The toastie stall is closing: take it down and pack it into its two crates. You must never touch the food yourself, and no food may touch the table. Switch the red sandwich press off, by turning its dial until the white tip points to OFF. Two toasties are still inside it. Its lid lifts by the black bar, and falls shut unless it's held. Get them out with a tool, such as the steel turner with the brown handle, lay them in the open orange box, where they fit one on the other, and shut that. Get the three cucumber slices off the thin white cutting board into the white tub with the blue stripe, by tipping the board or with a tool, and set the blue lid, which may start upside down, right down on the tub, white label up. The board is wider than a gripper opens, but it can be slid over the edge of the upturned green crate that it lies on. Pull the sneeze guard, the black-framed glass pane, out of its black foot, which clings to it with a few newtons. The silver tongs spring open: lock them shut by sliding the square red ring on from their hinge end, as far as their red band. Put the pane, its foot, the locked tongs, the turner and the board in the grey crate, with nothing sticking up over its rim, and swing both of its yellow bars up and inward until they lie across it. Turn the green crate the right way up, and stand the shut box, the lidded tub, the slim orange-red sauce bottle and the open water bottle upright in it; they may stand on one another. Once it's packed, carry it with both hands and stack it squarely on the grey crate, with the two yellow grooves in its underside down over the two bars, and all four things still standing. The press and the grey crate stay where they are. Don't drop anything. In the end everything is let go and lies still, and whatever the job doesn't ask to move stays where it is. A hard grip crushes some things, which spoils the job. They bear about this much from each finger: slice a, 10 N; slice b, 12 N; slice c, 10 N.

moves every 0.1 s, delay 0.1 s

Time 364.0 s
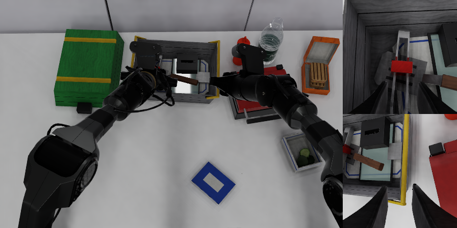C564 R536704368467579552592539500025 L490720385511577563599499484029

L498472493
L497459491501500499500
L496452489
L483457487505499491500
L470464485507497485500
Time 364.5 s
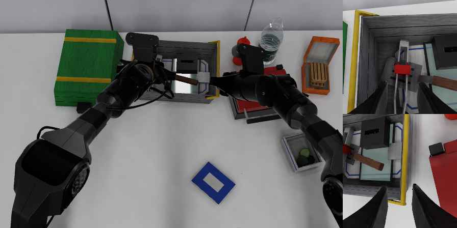C564 R536704368467579552592539500025 L489706382513575564599497484029

L463482485510495481500
L465494488511495482500
L474500489510496485500
L485502487507498487500
L494501487505500488500
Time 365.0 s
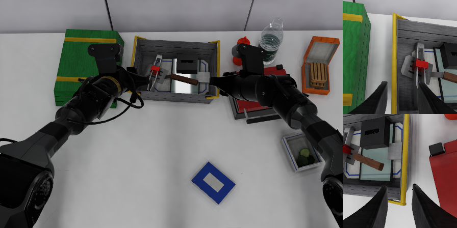C564 R536704368467579552592539500025 L474704376523565573597477490029

L498501487503501489500
L500501488502502491500
L500501490502502493500
L500500491502501494500
L501499492502501495500
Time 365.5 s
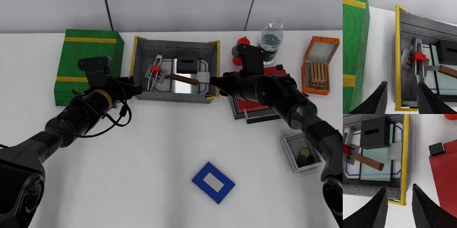C564 R536704368467579552592539500025 L473707371530561574594467489029

L500499492502501495500
L500500492502501495500
L500499494502501496500
L500497496502501497500
L501496498
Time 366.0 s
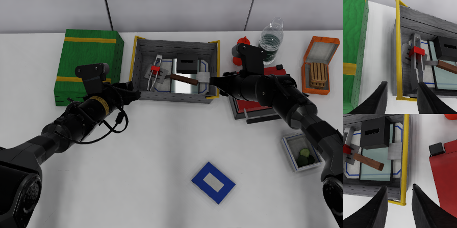C564 R536704368467579552592539500025 L473708369533559574592463488029

L501496498
L502496498
L501496498
L501497499
L501498499
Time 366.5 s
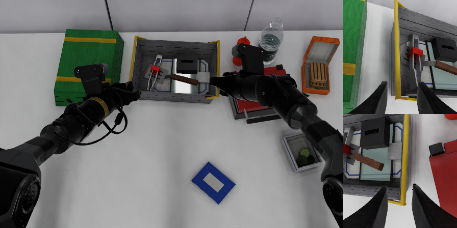C564 R536704368467579552592539500025 L473707369534557575592462488029

hold
hold
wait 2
R497512505 L504510508500500500495
R494525511 L507521517500500500495
R491530515 L509524523
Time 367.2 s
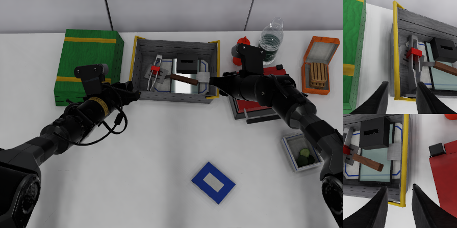C564 R536708370467579552592539499025 L474709370534557575592462487025

R490529516 L510523525
R491519513 L510516521
R493512511 L510510516
R494500507 L509501509
R495492504 L509494505
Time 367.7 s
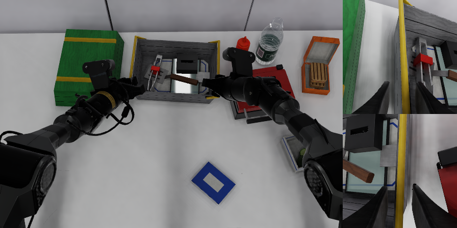C564 R533717375467579551592539499025 L476715378534557575592462488025

R493487501 L510491502
R492487499 L511490500
R490487497 L514488500
R488487497 L515488500
R486488498 L517491499
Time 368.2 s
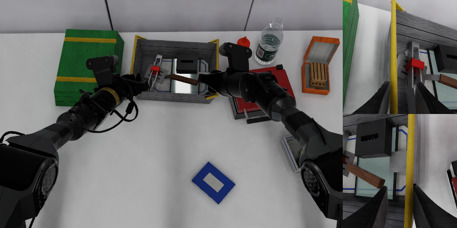C564 R530714376468580551592538499025 L479712378533557575592462488025

R481488499 L519493499
R483489499 L514495500
R483491500 L512497500
R489498498 L511499500
R492501499 L512500500
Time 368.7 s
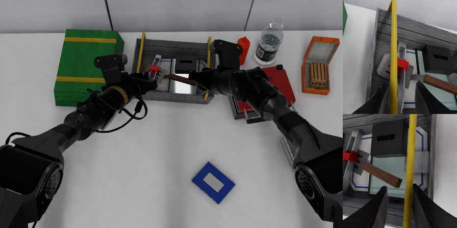C564 R523710376466578552592539501025 L484710378534557575592462488025

R493504499 L513502500
R494505499 L512505500
R493505499 L511508500
R495505498 L510508499
R498503498 L508506500
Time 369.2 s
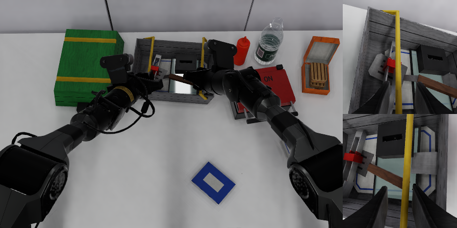C564 R521712376466578552592539500025 L487710378534556575592462488025

R500502498 L506505500
L504504500
L504504500
L504504500
L504504500
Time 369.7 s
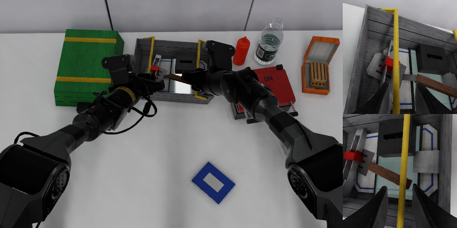C564 R520712376467579552592539500025 L488711378534556575592462488025

L503503499
L502502499
hold
hold
hold
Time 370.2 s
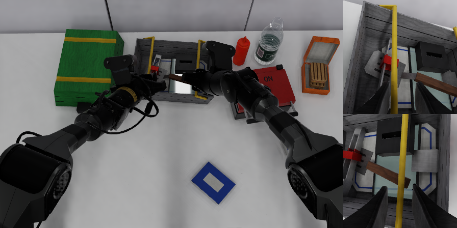C564 R521712376467579551592538500025 L489712378534557575592462488025

hold
R501487498 L499486496
R503474496 L497473493
R505467488500498499500 L489465484501499501500
R505464481501495498500 L482465475503499502500
R506479473501491496500 L474478469503499505500
R507497466500488494500 L469489468503498505500
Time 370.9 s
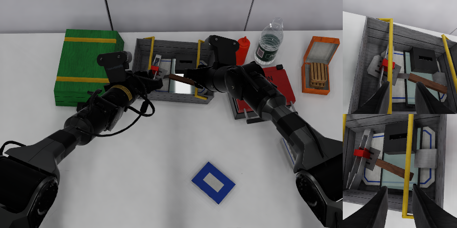C564 R522701371467580551593537503025 L485700371532557576593465487025

R506508463500486493500 L465493469504497506500
R502507474500490496500 L475494480504498503500
R501503477502490496500 L472496483506497504500
R502502475502490496500 L468499482507497505500
R504504469502488495500 L462502477507497507500
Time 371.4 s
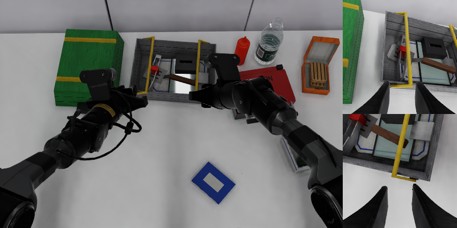C564 R525705359467584543594528517025 L474700360527556578595472487025

R502502478502491497500 L472500485505497505500
R502503478502490497500 L472503487506496505500
R503504474502489497500 L467507487508496507500
R504506468502487495500 L461512484509496508500
R502503478502491497500 L471507489507497506500
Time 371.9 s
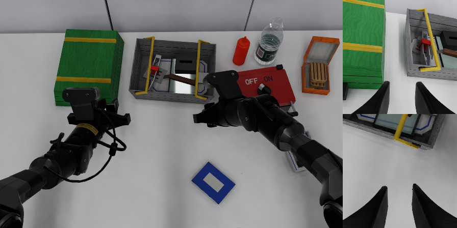C564 R527708347467586538592521532025 L462704353519553583598482490025

R502503478502491497500 L473510494507497506500
R503504474503490496500 L470516497507497508500
R505506468502488495500 L466524496508497509500
R505508466502487495500 L466529501507497509500
R505508466502486494500 L470530506507498508500
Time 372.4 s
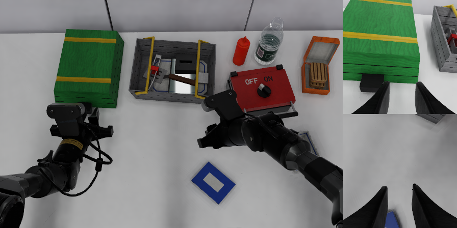C564 R528711335468589533588515546025 L450712352509547588600492494025

R505508467502486494500 L472530510507499508500
R503504478502491497500 L482519507506500505500
R504505476502489496500 L491507504504500503500
R505506473503488495500 L497498503503500501500
R506507470502487494500 L499496502
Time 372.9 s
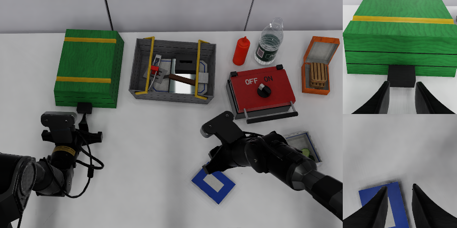C564 R530713323469591528580509559025 L442720354504543590600500495025

R504505479502491496500 L500497501
R503504483502493497500 L500497500
R503504484502493497500 L499498500
R504504485502493498500
R503503487502494498500
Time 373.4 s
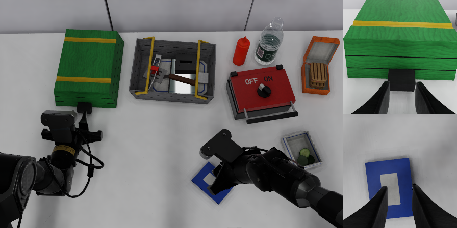C564 R531715315471593525573505568025 L442719355504541591600500495025

R502502489502495498500
R502502490502496499500
R502502491501496499500
R502502491501497499500
R502502491501496499500
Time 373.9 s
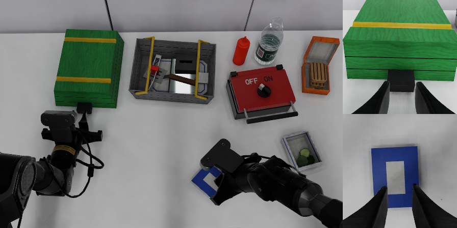C564 R532716311472593524569502572025 L443719355505541591600500495025

R502502493501497499500
R502501496
R501500498
hold
hold
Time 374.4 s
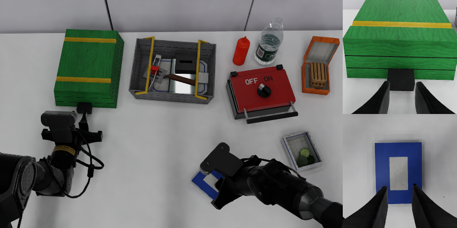C564 R532717310473593523568501574025 L443720354505542591600500495025

hold
hold
hold
hold
hold
hold
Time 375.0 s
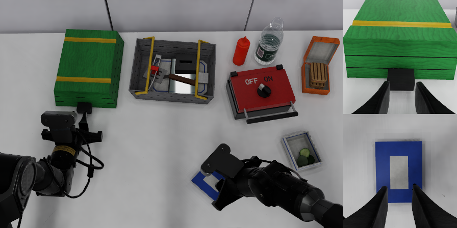C564 R532717309472593524568501574025 L443720354505542591600500495025

R500500500500500500540 L500500500500500500540
R500500500500500500540 L500500500500500500540
R500500500500500500540 L500500500500500500530
R500500500500500500527 L500500500500500500511
R500500500500500500514
